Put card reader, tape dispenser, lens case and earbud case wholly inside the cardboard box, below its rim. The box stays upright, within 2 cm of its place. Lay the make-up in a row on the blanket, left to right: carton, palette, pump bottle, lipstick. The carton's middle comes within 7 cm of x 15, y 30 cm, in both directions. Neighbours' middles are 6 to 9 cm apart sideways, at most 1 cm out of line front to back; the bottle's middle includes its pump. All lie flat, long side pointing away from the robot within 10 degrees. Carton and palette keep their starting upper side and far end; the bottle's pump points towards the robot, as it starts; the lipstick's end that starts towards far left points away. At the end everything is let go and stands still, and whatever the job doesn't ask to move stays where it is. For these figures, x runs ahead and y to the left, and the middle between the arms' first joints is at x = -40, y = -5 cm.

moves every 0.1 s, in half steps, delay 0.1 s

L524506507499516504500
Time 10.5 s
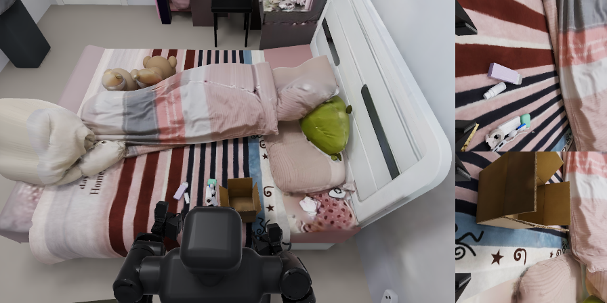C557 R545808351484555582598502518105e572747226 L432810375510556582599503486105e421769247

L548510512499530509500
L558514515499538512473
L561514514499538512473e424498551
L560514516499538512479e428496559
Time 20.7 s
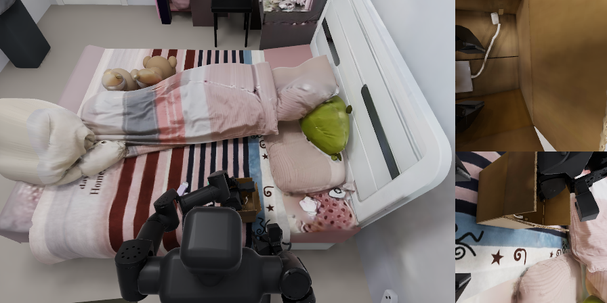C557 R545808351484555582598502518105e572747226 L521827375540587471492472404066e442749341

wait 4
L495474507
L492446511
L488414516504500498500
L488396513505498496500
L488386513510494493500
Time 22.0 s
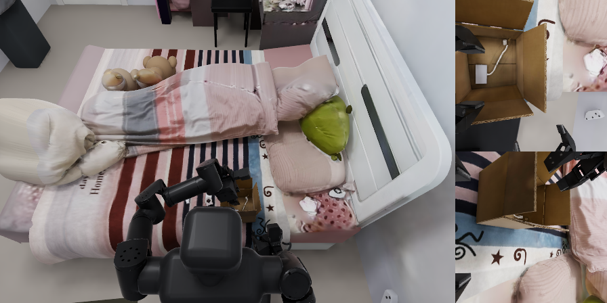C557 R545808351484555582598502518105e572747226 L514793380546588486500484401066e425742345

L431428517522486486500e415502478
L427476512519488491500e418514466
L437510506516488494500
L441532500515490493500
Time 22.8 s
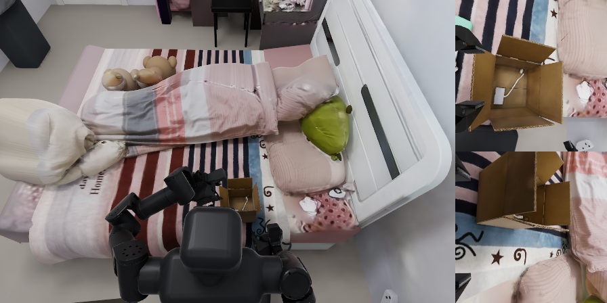C557 R545808351484555582598502518105e572747226 L492789385555582514516506401066e401749331

L471530499508494496500
L472536497508494499500e471508465
L468544504514490498500e468512452
L458562497513490499500
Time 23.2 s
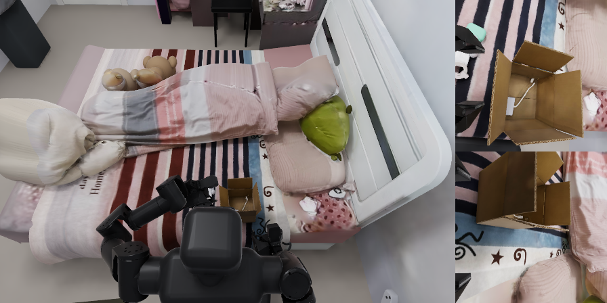C557 R545808351484555582598502518105e572747226 L484797385555580525522515404066e394753322

L476538495508494499500
L474540499507494497500
L468548507511492498500
L458562500509490501500
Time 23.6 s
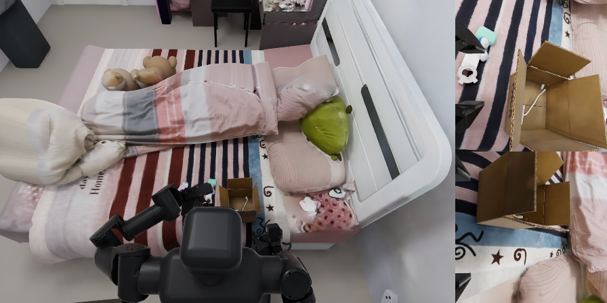C557 R545808351484555582598502518105e572747226 L479807385555577534527522406066e389755312

L474542499507494500500
L482536502506496499500
L485532507506496499500
L484534506
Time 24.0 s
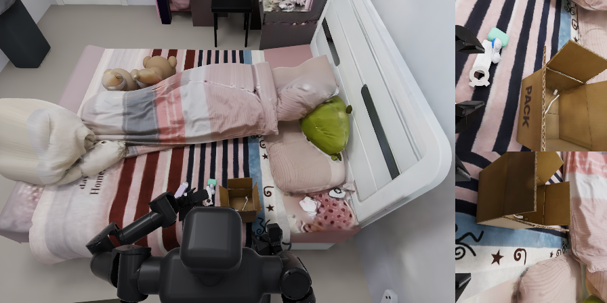C557 R545808351484555582598502518105e572747226 L474815385553574540531527409066e387756306

L487528505502498501500
L490522503
L493520500500498500500
L493516503503498500500
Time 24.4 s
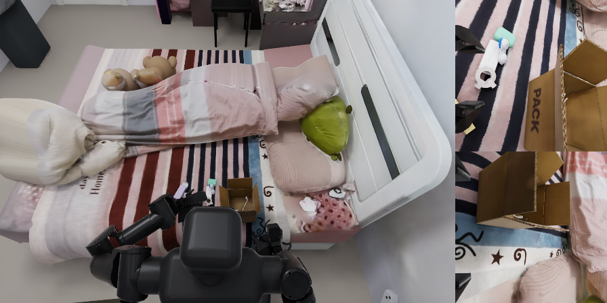C557 R545808351484555582598502518105e572747226 L472820386553574542532528410066e386757305

L493516503
L493516503
L494516501500498500500
L497510500
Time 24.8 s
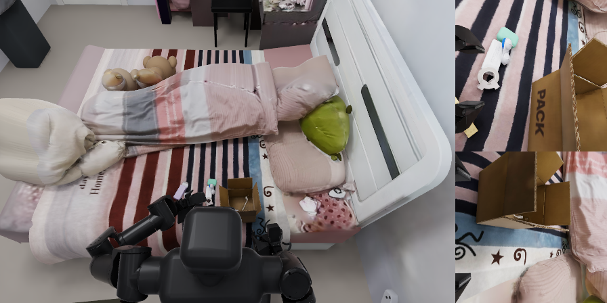C557 R545808351484555582598502518105e572747226 L470823387552573543533529410066e386758304

hold
hold
hold
L511522513494498505500
L523542524487498511500
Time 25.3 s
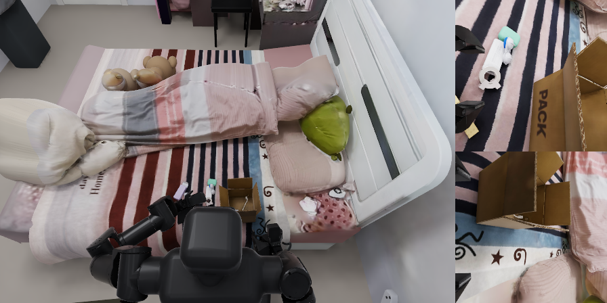C557 R545808351484555582598502518105e572747226 L470825387551574543534529410066e388758304

L527544524490498507500
L521540522494498505500
L514534515
L511524513
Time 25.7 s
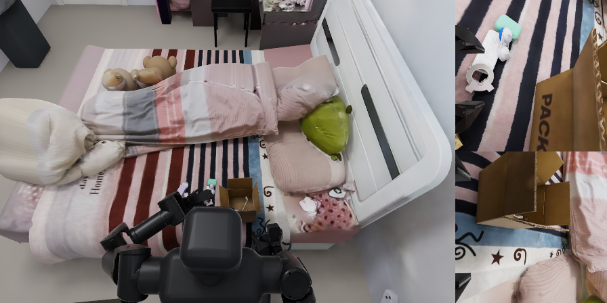C557 R545808351484555582598502518105e572747226 L476833391548579539534525409066e396762310

L506518509
L505514506
L507510505
L504508505
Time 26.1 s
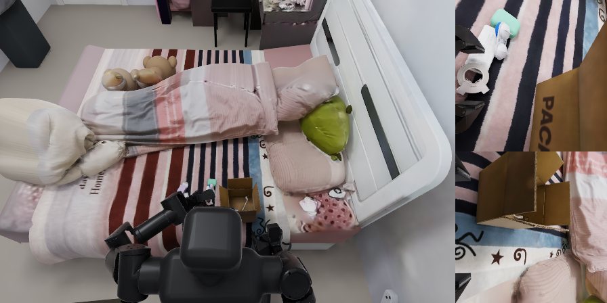C557 R545808351484555582598502518105e572747226 L477836393547579539534524409066e399763312

L502504504502500501465
L500500503502500501465
L500500500500500500474
L501502496497500500487
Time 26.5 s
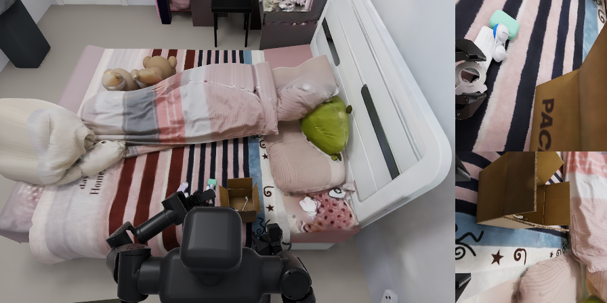C557 R545808351484555582598502518105e572747226 L478837394547579540534526409044e400763312

L500502497497500500487
L500502497500500500487
L500484497
L500466497
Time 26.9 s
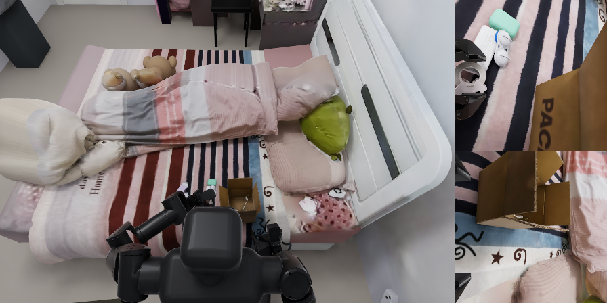C557 R545808351484555582598502518105e572747226 L477836394547579539534525409044e400763312

L503438502
L503418507
L503442510
L504474508
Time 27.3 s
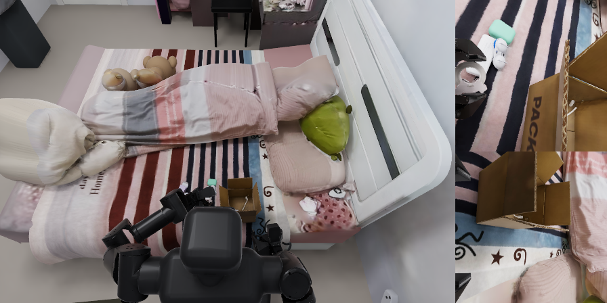C557 R545808351484555582598502518105e572747226 L477826393547580539534525409044e397761313

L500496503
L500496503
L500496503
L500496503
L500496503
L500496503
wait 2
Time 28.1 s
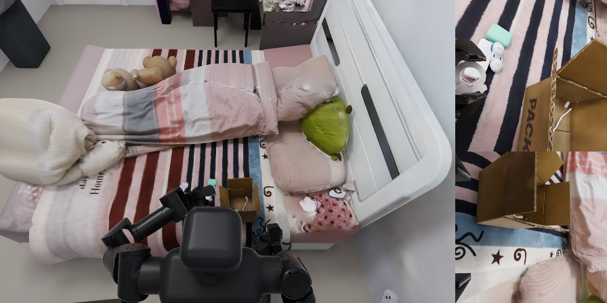C557 R545808351484555582598502518105e572747226 L478825393547579539534525409044e397760314

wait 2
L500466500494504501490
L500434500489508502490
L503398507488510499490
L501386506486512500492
